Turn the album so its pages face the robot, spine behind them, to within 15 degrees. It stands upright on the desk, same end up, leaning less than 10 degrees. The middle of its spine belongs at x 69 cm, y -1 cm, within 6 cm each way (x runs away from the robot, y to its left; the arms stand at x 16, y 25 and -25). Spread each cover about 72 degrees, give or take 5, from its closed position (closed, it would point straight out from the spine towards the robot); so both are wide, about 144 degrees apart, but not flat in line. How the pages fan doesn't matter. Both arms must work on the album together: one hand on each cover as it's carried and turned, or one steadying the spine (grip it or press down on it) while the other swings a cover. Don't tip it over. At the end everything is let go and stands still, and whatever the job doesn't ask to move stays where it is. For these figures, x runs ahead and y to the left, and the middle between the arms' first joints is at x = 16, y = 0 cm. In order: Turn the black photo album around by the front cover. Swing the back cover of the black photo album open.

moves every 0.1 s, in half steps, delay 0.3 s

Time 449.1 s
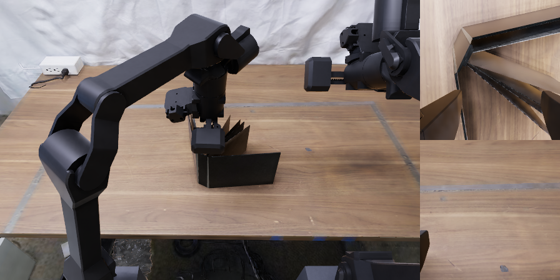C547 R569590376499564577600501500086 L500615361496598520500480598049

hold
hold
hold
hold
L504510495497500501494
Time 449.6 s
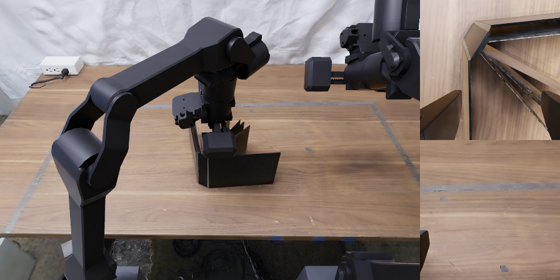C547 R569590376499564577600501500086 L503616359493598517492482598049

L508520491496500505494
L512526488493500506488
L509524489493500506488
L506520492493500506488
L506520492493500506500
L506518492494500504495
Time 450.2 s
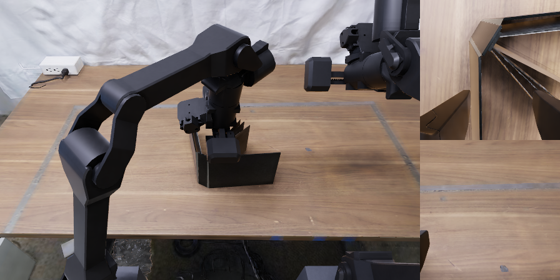C547 R569590376499564577600501500086 L504620357491599515494485599031

L505514493495500502495
L505514493496500505500
L502510496
L502508496497498501500
L499510497496500500500
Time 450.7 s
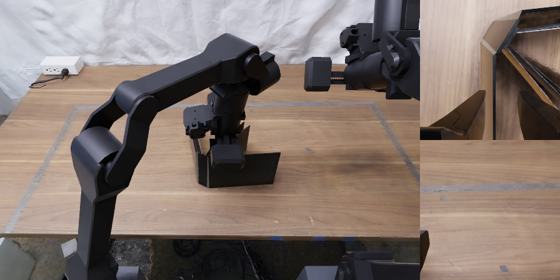C547 R569590376499564577600501500086 L506624355487599510494490599020

L498512499495500502500
L498512499
L501510498497500501500
L499510497
L500508500497500501500
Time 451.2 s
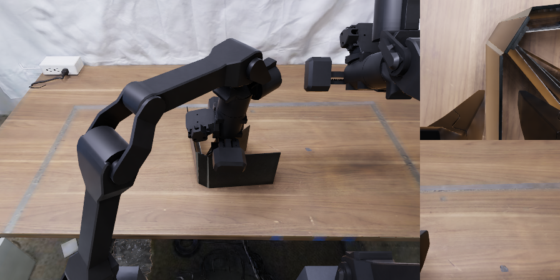C547 R569590376499564577600501500086 L506627355485599507494492599020

L498510499495500502500
L500508500
L499508497
L500510500
L500510500
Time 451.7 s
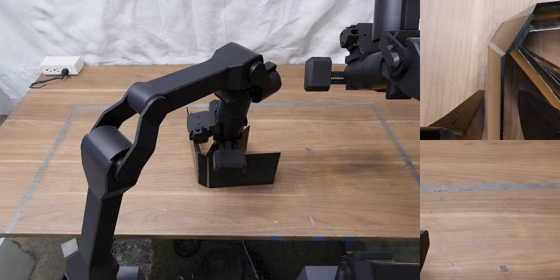C547 R569590376499564577600501500086 L506629355484599504493494600020

L500510500497500501500
L500508500
L501506498497500501494
L498502499500500500494
L498500499500500500489
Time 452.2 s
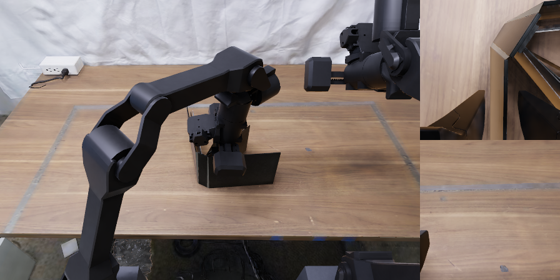C547 R569590376499564577600501500086 L506631355484599503493496600020

L500500500500500500493
L500500500500500500493
L500500500500500500496
hold
hold
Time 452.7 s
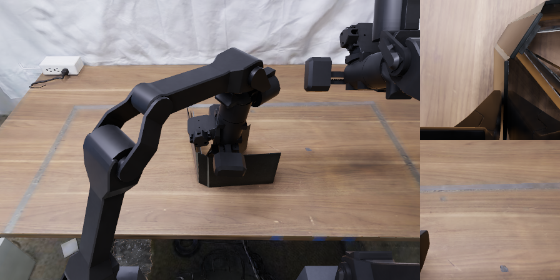C547 R569590376499564577600501500086 L506632355484599502493496600002

L500500500500500500504
hold
hold
hold
hold
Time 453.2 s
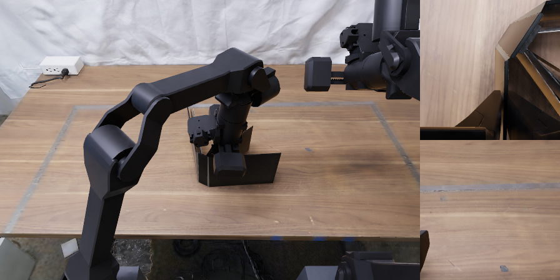C547 R569590376499564577600501500086 L506632355484599502493497600002

hold
hold
hold
hold
hold
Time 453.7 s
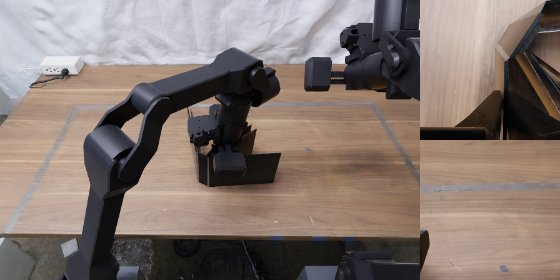C547 R569590376499564577600501500086 L506632355484599502493497600002

hold
hold
hold
hold
hold
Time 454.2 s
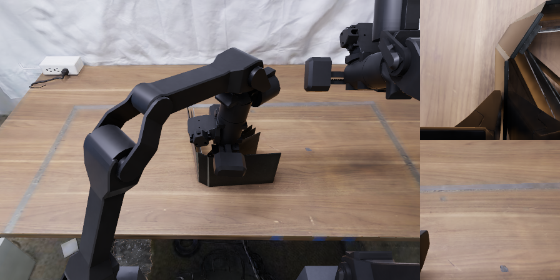C547 R569590376499564577600501500086 L506632355484599502493497600002

hold
hold
hold
hold
hold
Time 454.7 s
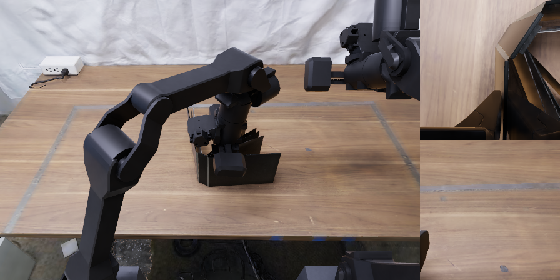C547 R569590376499564577600501500086 L506632355484599502493497600002

hold
hold
hold
hold
hold
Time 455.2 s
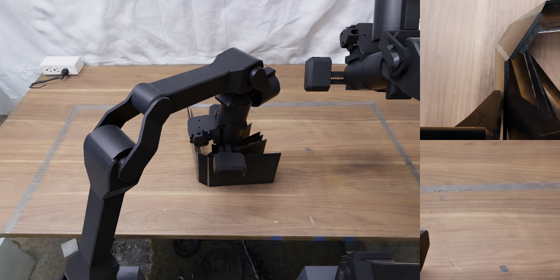C547 R569590376499564577600501500086 L506632355484599502493497600002

hold
hold
R493502501497494497460 L497496497500504500500
R487506505495488491460 L496494494500506500500
R476508509491476485468 L494488489500512500500
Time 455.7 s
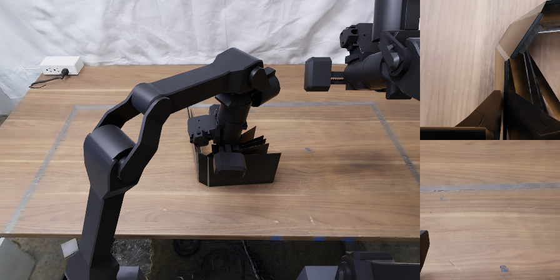C547 R569590376499564577600501500086 L506632355484599502493497600002

R467510510489466480490 L495484487500516500500
R459512511487458475508 L494488484500522500500
R454518511485454474500 L492492483499524502500
R452520510487452475500 L491496481499526502500
R449518508489448476500 L490500483500526500500
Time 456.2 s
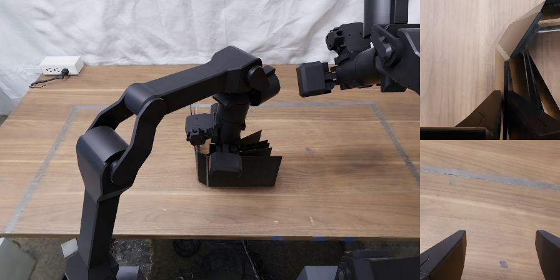C547 R564592378493569572598491518041 L505629352485599504503497600002

R449518507489448476500 L490502483502526501500
R450518505489448476500 L490500483502524501500
R451520503492446479500 L490500483500524500500
R450520500493446480500 L490500483500526500500
R449520498493446482500 L489500485500526500500
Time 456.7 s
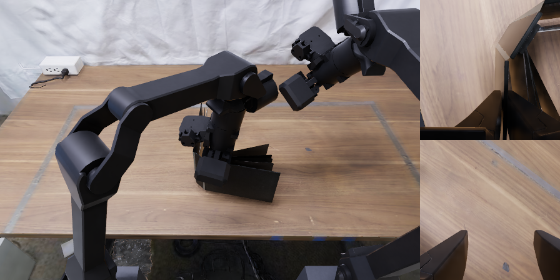C547 R552597380480580557577477560039 L503629348485599507525497597002

R449518498493446482500 L490500483500526500500
R450520496494444484500 L487500484500526500500
R450520494496444485500 L487502484499526502500
R449520491495444487500 L487500484501526503500
R450518490496444489500 L487500484502526501500
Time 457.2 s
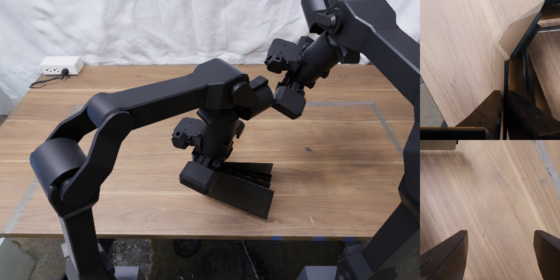C547 R539603380470587539537473589039 L500629344487599510545497589002

R451520488495442491500 L486502483500526500500
R452520486497442492500 L485502485499526502500
R451520483498442495500 L487500486499526502500
R449520482499442497500 L487500484500526500500
R455518483498448499500 L487500486502524501500
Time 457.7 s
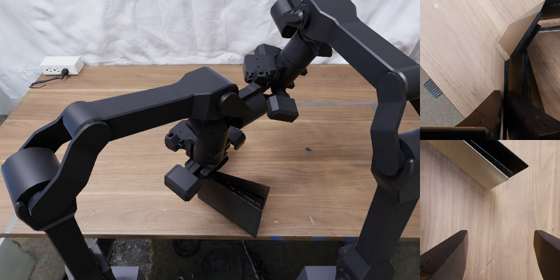C547 R527608377464592518487476596039 L497629339489599513564497577002

R461514483498452499500 L488502488502522501500
R471510487498464499500 L491500492500516500500
R474510489500470500500 L492500492499512502500
R482506492500480500500 L493500495499510502500
R489504495500488500500 L495500496500506500500
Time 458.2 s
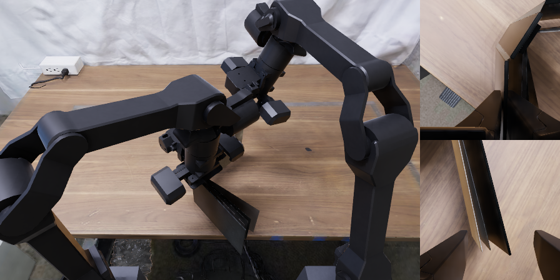C547 R516613373461592499446479581039 L494629336491598515579498562002

R494500498
hold
hold
hold
hold
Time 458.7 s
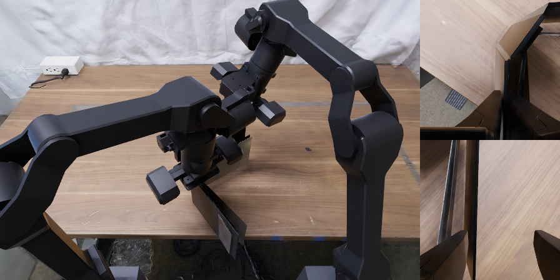C547 R513614371462592493436479574039 L493628335492598516582498557002

hold
hold
hold
hold
hold
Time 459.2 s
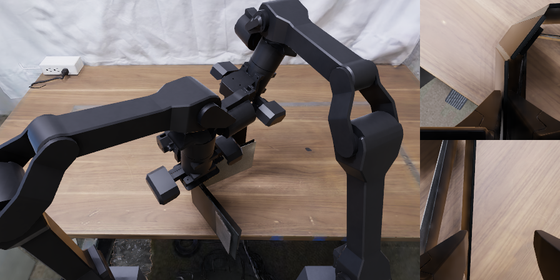C547 R513614371462592493436479574039 L493628335492598516582498557002

hold
hold
hold
hold
hold
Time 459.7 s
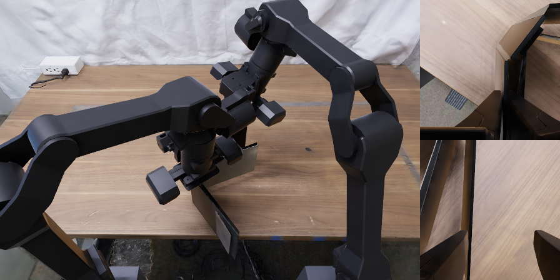C547 R513614371462592493436479574039 L493628335492598516582498557002

hold
hold
hold
hold
hold
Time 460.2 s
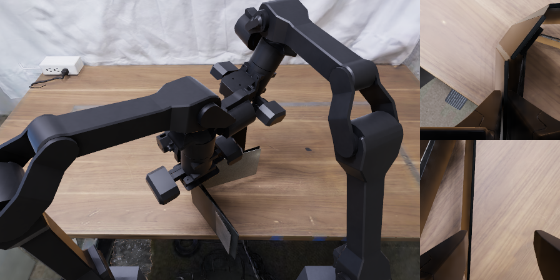C547 R513614371462592493436479574039 L493628335492598516582498557002

hold
hold
hold
hold
hold
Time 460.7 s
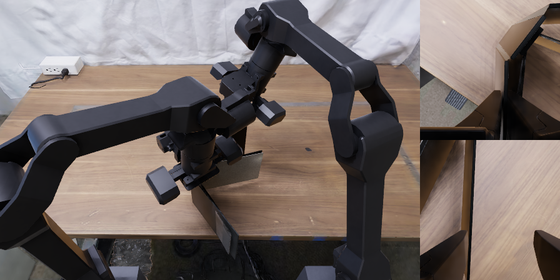C547 R513614371462592493436479574039 L493628335492598516582498557002

hold
hold
hold
hold
hold
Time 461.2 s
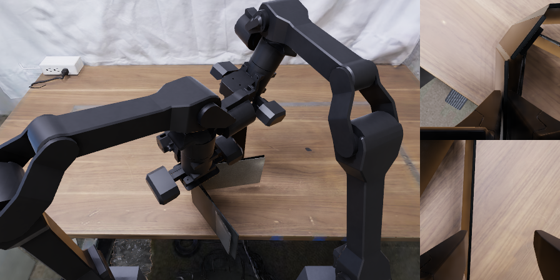C547 R513614371462592493436479574039 L493628335492598516582498557002

hold
hold
hold
hold
hold
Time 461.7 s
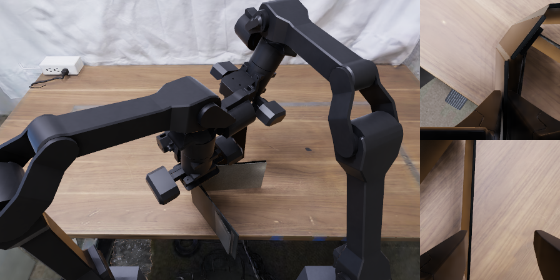C547 R513614371462592493436479574039 L493628335492598516582498557002

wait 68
R503512497494502498494
R509522495492504494494
R509526493490504493488
R509524495490504493492
R506520496492504494494
R504520495493504495500
R503518497493502495500
R503518497493502495500
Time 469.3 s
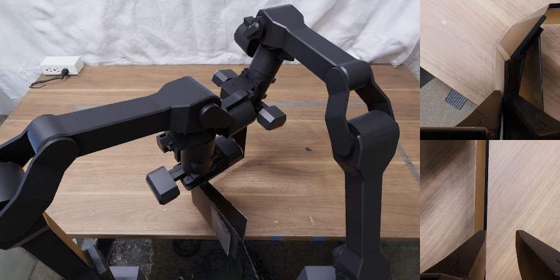C547 R515619370465593488437487577020 L493628335492598516582498557002

R503512497495502496500
R502512496
R502512501496500498500
R500514500
R500510500
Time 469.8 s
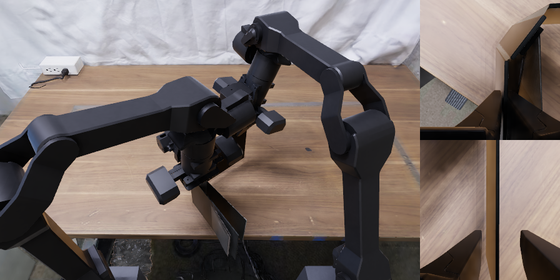C547 R516623369469594484439493579023 L493628335492598516582498557002

R500510500496500498500
R499508502
R500508500
R500510500
R500510500
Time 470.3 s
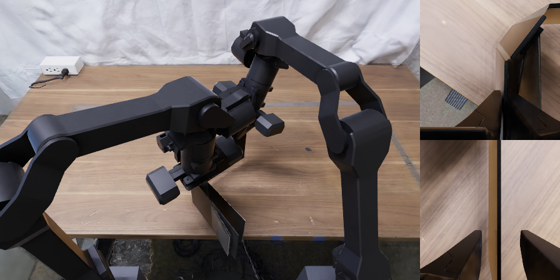C547 R516625369469594483439495579023 L493628335492598516582498557002

R500508500
R500508500
R500508500
R500508500
R500508500
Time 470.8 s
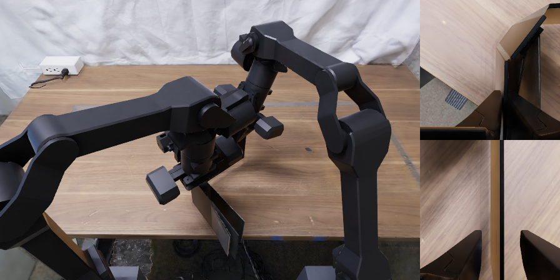C547 R516628369470594482439496579023 L493628335492598516582498557002

R500504500500500500494
R500502500500500500494
R500502500500500500490
R500500500500500500491
R501500498500500500494
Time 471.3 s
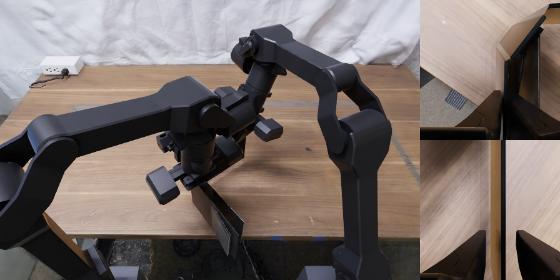C547 R516629369470594482439496579018 L493628335492598516582498557002

hold
hold
hold
hold
hold
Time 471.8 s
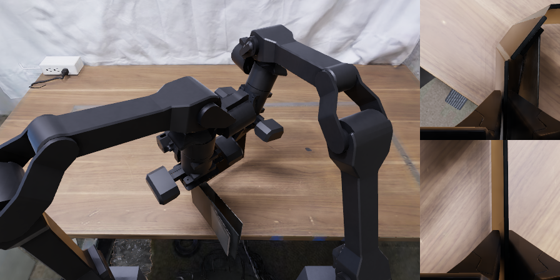C547 R516629369470594482439496579002 L493628335492598516582498557002

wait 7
R504500506500502500500 L499502508499506502500
R511500511500506500500 L500500515502512501500
R518500519498512499500 L501500529503524503500
R524500525498516499500 L501500538505530504500
R528500531500520500500 L498498549507538505500
R531498535500520500500 L499498554507542505500
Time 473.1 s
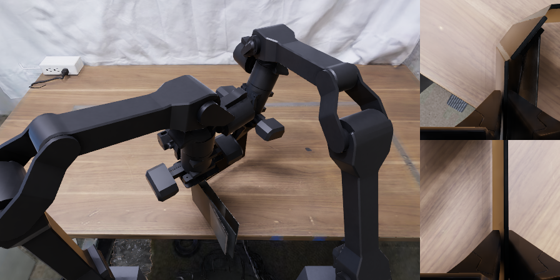C547 R517629371469594483441495580002 L493628337492598516585498552002

R533498536497522501500 L499498558507544505500
R531500535497522501500 L500496561509544504500
R530500532498524499500 L497498562509546504500
R528498531500522500500 L500498561507546503500
R527500533500522500500 L500498561507544503500
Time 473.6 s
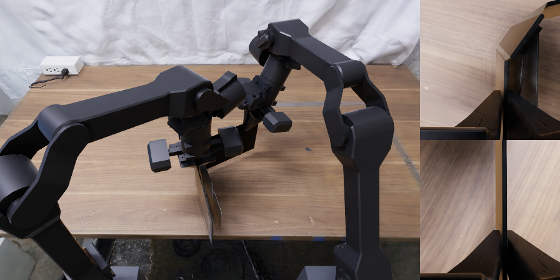C547 R523629378467594487453496588002 L492628348495597523597500524002

R528500531497522501500 L501498564507544503500
R526500531497524501500 L500498565508544501500
R524500530497524501500 L500498565508546501500
R522500529499522502500 L500498565508546501500
R522500529499522502500 L502498566507544499500
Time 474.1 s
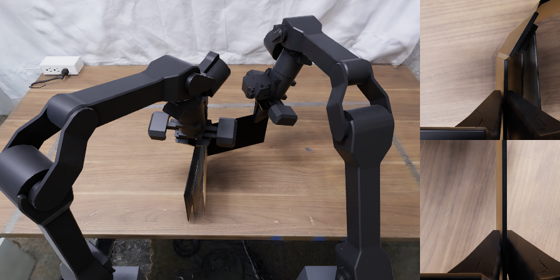C547 R531629387465593493473497596002 L492628365504595530598502482002

R521498528500522500500 L503498569507544499500
R521498528498524499500 L505498570507546499500
R518498529499522502500 L505498570507546499500
R516500529499522502500 L508496569508546497500
R514500528497522501500 L505498570506544496500
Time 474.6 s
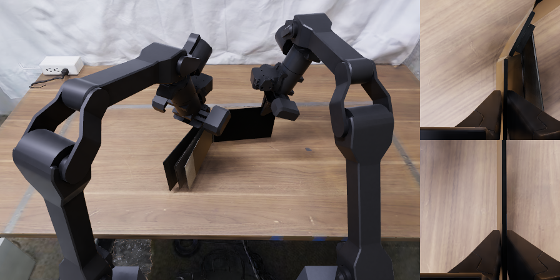C547 R537629394464593499492498600002 L492628382517593532584503446002

R512502527497524501500 L505500570506544496500
R513508525499520502500 L507506564506540496500
R510512522499518502500 L507510560505536498500
R507512518499514502500 L506512546504528500500
R505510513497512501500 L504510537503522499500
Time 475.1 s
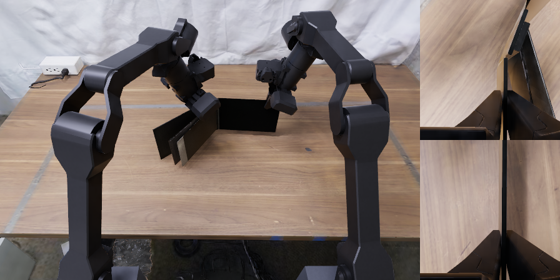C547 R540629401464593505512499599002 L494628400531591527558505419002

R502508510500508500500 L502508525501516498500
R501504507500506500500 L503504519501512498500
R501502503 L501504507500506500500
hold
hold
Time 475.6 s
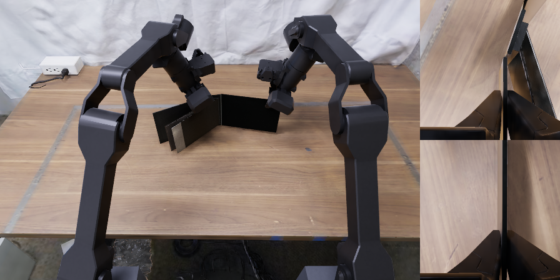C547 R542632404464593509522499598002 L495631409538590522540506409002

hold
R501500503
L500504500500502500500
L502502501
L499502502500504500500
hold
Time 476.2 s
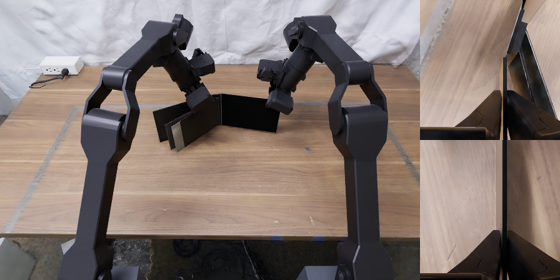C547 R542632405464593509523500597002 L495631410539590522539506408002

hold
hold
hold
R500500500500500500518 L500500500500500500514
R500500500500500500518 L500500500500500500513
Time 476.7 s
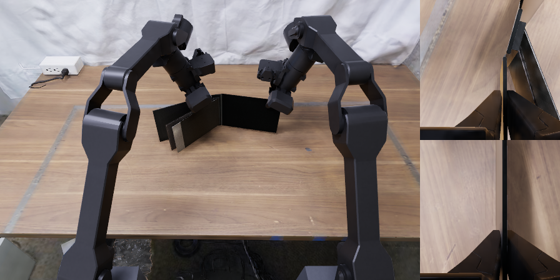C547 R542632405464593509523500597002 L495631410539590521537506407002

R500488500504500500512 L500488500504500502509
R500476500506500501500 L500474500506500501500
R498480499 L500476500
R499480497505500498500 L502476496506500501500
R499478493506500496500 L502474494507498503500
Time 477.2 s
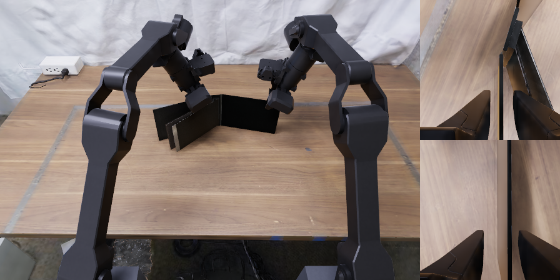C547 R542631405464593510523498597021 L495630410539590522537507407014

R499472491508500497500 L506470492507500503500
R499472493507500499500 L505468493507500503500
R499474493507502499500 L505470493507500503500
R498480495505500498500 L504474495507500503500
R498480490506500496519 L506476492506498502525
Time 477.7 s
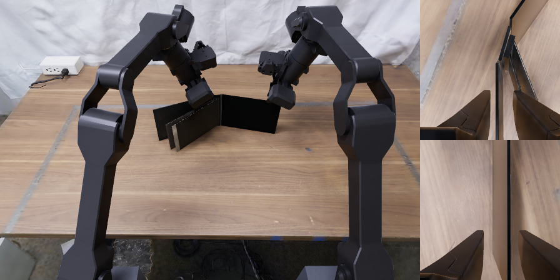C547 R542624404465593515523492597021 L496624409537589527536513408014

R499478487507500494519 L507476488507498503525
R496478483507500494509 L508474486507498505514
R496476485508500497500 L511474485507500505500
R496476485508502497500 L510470487508500506500
R497480488506502496500 L507476490507500503500
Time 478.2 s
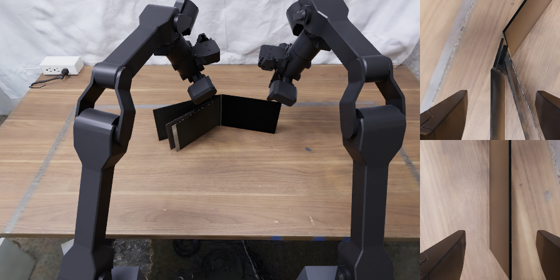C547 R541618402468592521522486596041 L497618407534588532536519409041

R499482487506500496500 L507478490507498505500
R497478486508500497500 L507476488507498505500
R497476486509500495500 L508472486508498506500
R498484490506502496500 L505478489506498502500
R498494495 L502490494
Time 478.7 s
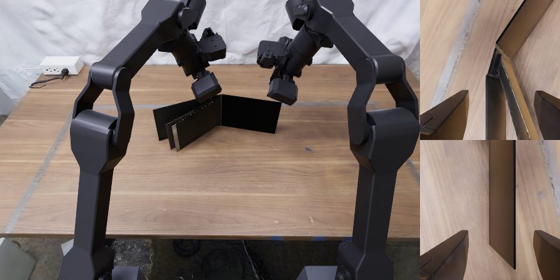C547 R540613398471592527522479595039 L499612405530588537535526410040

hold
hold
hold
hold
hold
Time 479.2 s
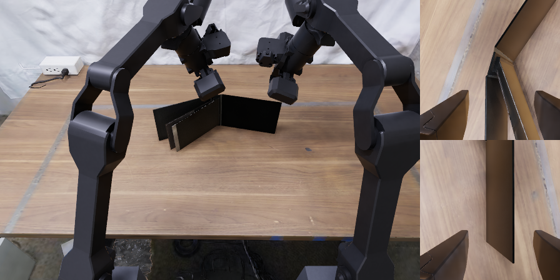C547 R540610397473591531522475594039 L500609403528587540535530411040

hold
hold
hold
hold
hold
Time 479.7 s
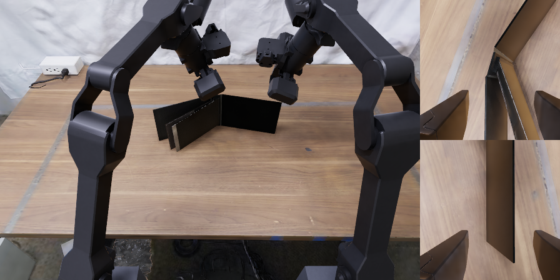C547 R540610397473591530522475594039 L500609403528587540536530411040

hold
hold
hold
hold
hold
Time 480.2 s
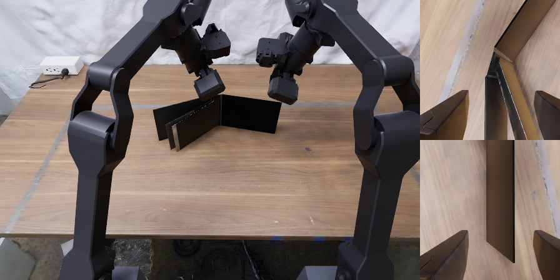C547 R540610397473591530522475594039 L500609403528587540536530411040

done
